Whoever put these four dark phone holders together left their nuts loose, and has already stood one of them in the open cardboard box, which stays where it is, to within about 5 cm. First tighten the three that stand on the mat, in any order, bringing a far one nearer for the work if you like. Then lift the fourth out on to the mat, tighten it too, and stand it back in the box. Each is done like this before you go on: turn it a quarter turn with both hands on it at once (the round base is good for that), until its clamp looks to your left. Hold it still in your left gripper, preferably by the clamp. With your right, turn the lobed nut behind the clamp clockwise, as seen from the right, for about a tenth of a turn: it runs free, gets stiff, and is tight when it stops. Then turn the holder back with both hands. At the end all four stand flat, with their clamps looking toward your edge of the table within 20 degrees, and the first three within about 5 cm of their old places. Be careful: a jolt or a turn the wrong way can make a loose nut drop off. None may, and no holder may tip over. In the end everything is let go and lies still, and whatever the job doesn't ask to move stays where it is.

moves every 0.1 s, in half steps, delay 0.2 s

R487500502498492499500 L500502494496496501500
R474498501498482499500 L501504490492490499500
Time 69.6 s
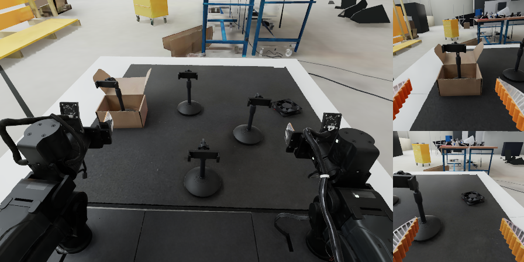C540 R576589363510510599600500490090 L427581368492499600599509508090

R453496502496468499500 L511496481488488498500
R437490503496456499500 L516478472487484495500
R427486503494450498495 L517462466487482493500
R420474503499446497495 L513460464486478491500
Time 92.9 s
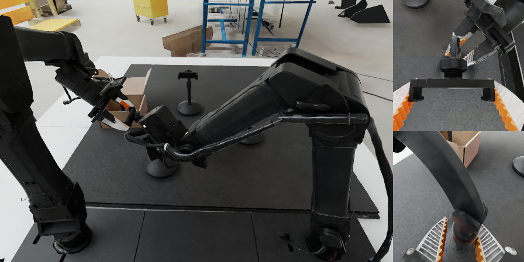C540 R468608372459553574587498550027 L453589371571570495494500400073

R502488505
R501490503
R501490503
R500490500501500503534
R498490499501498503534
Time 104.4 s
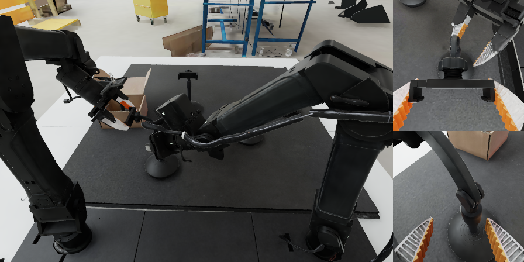C540 R470606365441560554575515565057 L454589370570571494492499400073

R501478545534534493500
R500478542532532494500
R499480538530528494500
R502482535528524493500
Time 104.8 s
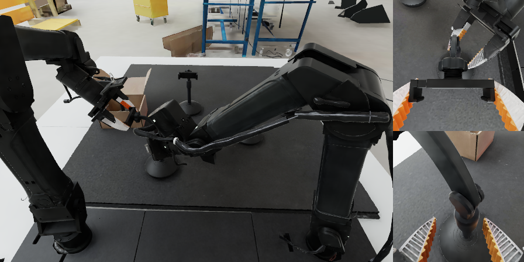C540 R469608368449559563581508558052 L454589370570571494492499400073

R508482531526522492500
R513482530524520492500
R513482528524518494500
R514484526524516494500
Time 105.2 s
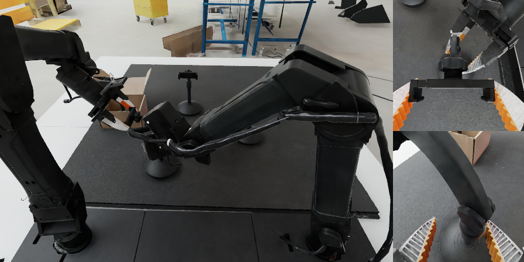C540 R467608369452558566583507555052 L454589370570571494492499400073

R515486524522516491500
R513484524522516493500
R513482524521514495500
R513478524518512498500
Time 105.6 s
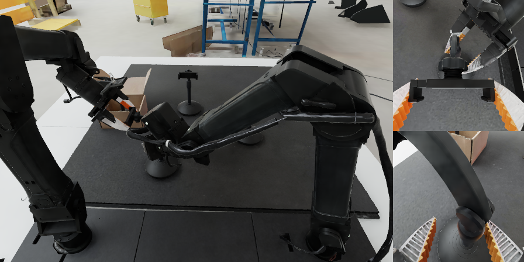C540 R467609370454557568585505553052 L454589370570571494492499400073

R512482521513512498500
R512488515509508499500
R507494509504506499500
R505498504
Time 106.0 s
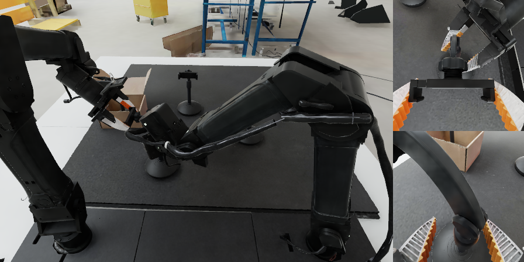C540 R468607372457553573586500550052 L454589370570571494492499400073

R504502501
hold
hold
hold
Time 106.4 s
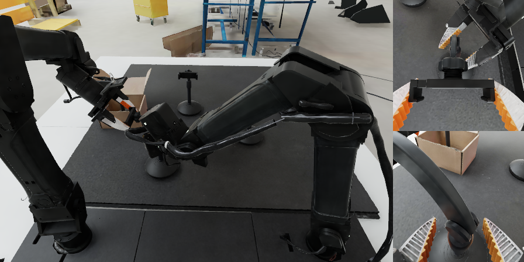C540 R468606373459551575587499549052 L454589370570571494492499400073

R504502495
R506502489
R506502489498500499470
R506502489498500499470
R508504490498500499472
R508504490499500497487 L500500500498498499490
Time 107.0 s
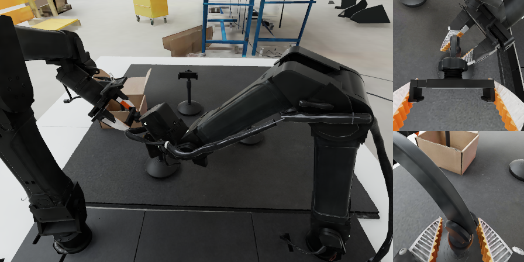C540 R468606373459551575587499549031 L454589370570571494492499400073

R508496490499500497493 L501490498
R510486491497500497495 L501478498496498499490
R508474490499498497495 L500468500
R506462489499498497495 L501456503496496499490
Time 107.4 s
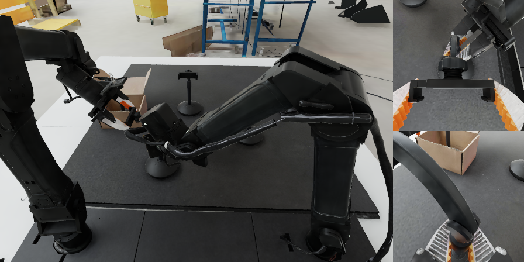C540 R468606373459551575587499549016 L454589370570571494492499400073

R501458490498488499505 L499454502498486499490
R495456490500480500500 L499454504500478500490
R491462488500464500500 L498460499500464500490
R490464486504452499500 L498464493503452499490
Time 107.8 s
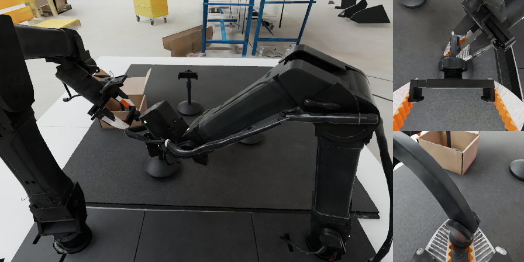C540 R468604372458552574587500550016 L454587370570571493493497400073

R492470482504442499500 L500470487505442498490
R488472481506436500500 L500472489505438498490
R488472485508434501500 L499472496507436498490
R490472486508434503500 L501472498505436498490
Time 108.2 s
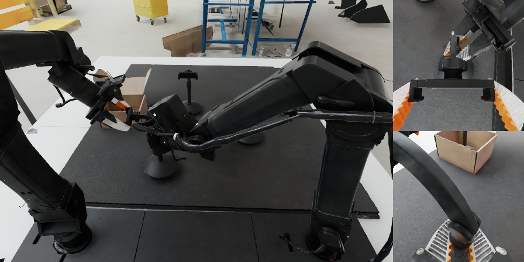C540 R468603370445554564576501565016 L454586366569572506513495401073

R495474485507436505500 L503474497504438499490
R499476485507438505500 L503474499504438499490
R499476485507440505500 L503474499506438500490
R500476483507440505500 L503476499506438500490
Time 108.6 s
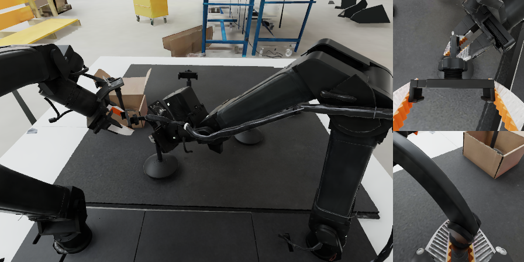C540 R467603369430555545555502584016 L455586361564573525541495409073

R502478484505442504500 L500476500506436500490
R501478485502442505500 L499478504506436500490
R500478489502442505500 L494478506508434501490
R495480490502442505500 L490480509508432503490
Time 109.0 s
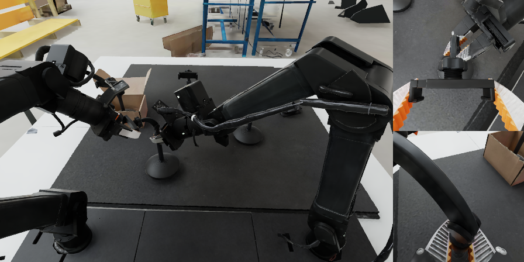C540 R468603368421554527533502594016 L458585357555573539562496421073

R496482488502440505500 L489480507508432503490
R497482486502440507500 L489480507508430501490
R499480485502440507500 L489480507511432500490
R502480482499442508500 L490480505511432498490
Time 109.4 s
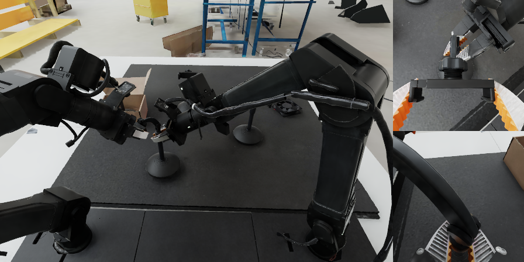C540 R468603368417555507510503599016 L461585355543574552579497438073

R504480482499442508500 L492480506510434495490
R507482479495442509500 L494476504510436495490
R510482478490444509500 L497478503508438494490
R511478476490444509500 L499474502508442496490
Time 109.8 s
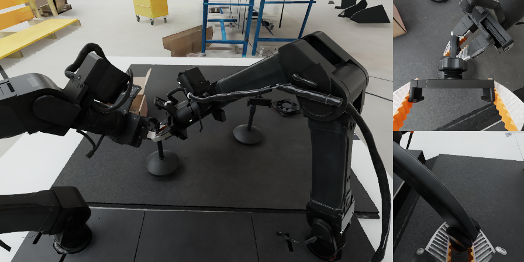C540 R467603368418556488486501599016 L464585354528573562591500459073

R509472480490450511500 L500468500508448496490
R509468482489456513500 L500468500508456496490
R508470484489466513500 L500468500506466494490
R505470485487476512500 L503470499505476493490
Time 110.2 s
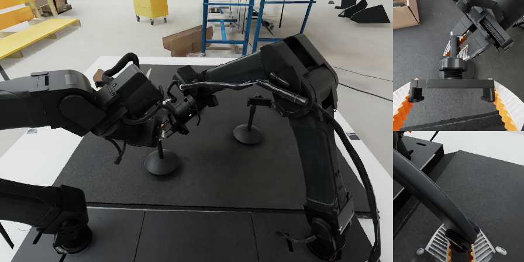C540 R467603368424557469463500593016 L468586353511573568598502482073

R502476488487484512500 L498478499504486495490
R501484492488490515500 L496486499504492495490
R501490492488494515500 L496494501506494496490
R500494494488494515500 L496498501505496498490
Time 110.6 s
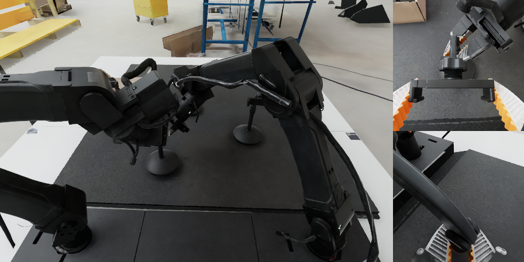C540 R467604368427557462454500589016 L469586353505573569600501492073

R500498494488494515500 L492502499505496498490
R501500492486496514500 L492504499
R501500492486496514500 L492504499
R501496492486496514500 L492498499
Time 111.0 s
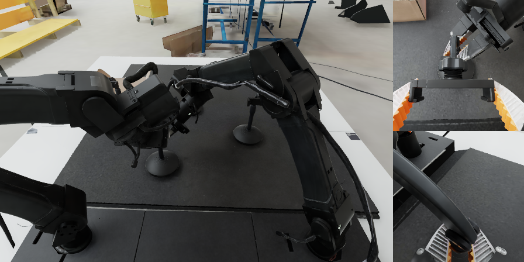C540 R467605368428558462453500588016 L469588353504572569600501493073

R503496491485496514500 L490500499
R504500489485496514500 L491502497502498501490
R504500489485496512500 L492502497
R505500487483496511500 L492502497
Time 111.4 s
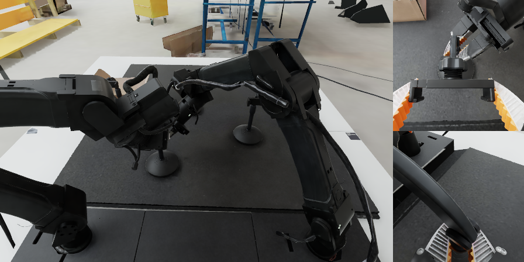C540 R467606368427557462453499588016 L469589353504571570600501493073

R505500487483496511500 L492502497
R505500487483496511500 L492502497
R505500487483496511500 L492502497
R505500487484496509500 L492502497
R505500487484496509500 L492502497
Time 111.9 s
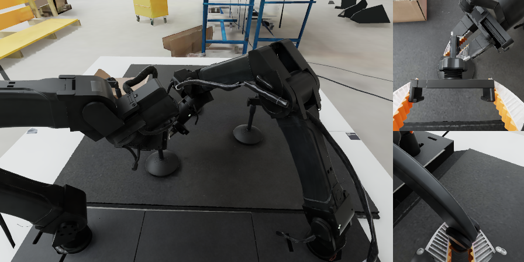C540 R467606368427556462453498588016 L469589354504571570600501494073

R505500487485496507500 L492502497
R505500487488498504500 L492502497
R503500491491498501500 L492502497
R503500491494500500500 L492502497
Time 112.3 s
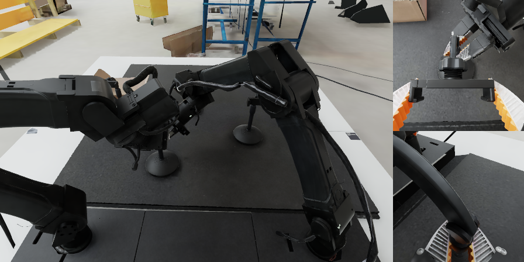C540 R467606368425552460452499588016 L469589354504571570600501494073

R503500491494500498500 L492502497
R503500491495500496500 L492502497
R503502491495500496500 L492502497
R503500491495500496500 L492502497
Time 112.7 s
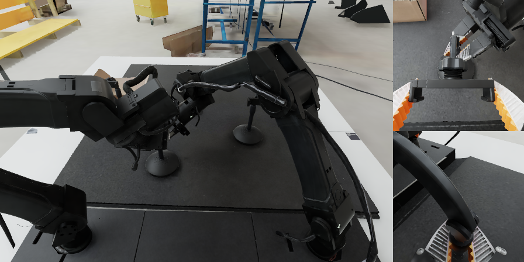C540 R467606368424550459452499587016 L469589354504571570600501493073

R503502491495500496500 L492502497
R503502492 L492502497
R505502493 L492502497
R505502493 L492502497
R504502495 L492502497
R504502495 L492502497
R504502495 L492502497
R504500495 L492502497
R504500495 L492502497
R504500495 L492502497
R503500497497500497535 L492502497
R503500499497502497535 L491502497
R506492513504506501529 L491502497
